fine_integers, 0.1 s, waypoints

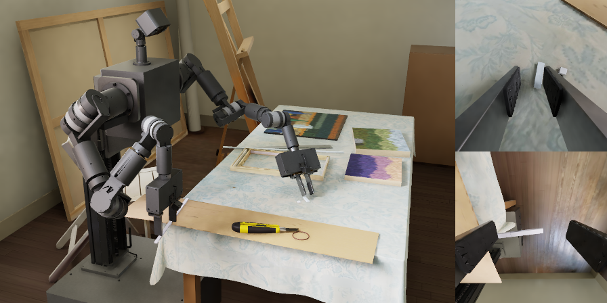R 287 -415 65, -2 1 -100, -2 -100 0, 86. L 636 61 28, 44 -46 -77, -71 -70 2, 27. Camera 951 -1677 823, -32 88 -34, 94 34 0
28690,-41463,6535,-31361,258,389,8592,63594,6099,2769,25169,-10407,8945,2650

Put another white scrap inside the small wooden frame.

28689,-41466,6528,-31361,262,396,8592,63624,3983,3000,25064,-10653,9108,2681
